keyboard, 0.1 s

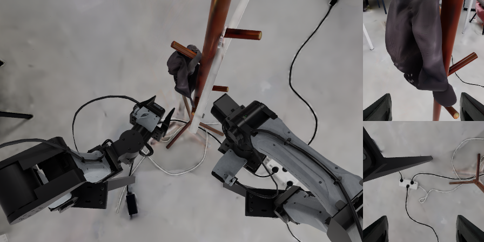R 162 759 25, 7 95 -30, -78 24 57, 63. L -56 768 180, 52 30 80, 84 2 -55, 63. Camera 1833, 0 98 17, 100 0 0

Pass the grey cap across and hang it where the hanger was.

L> s1
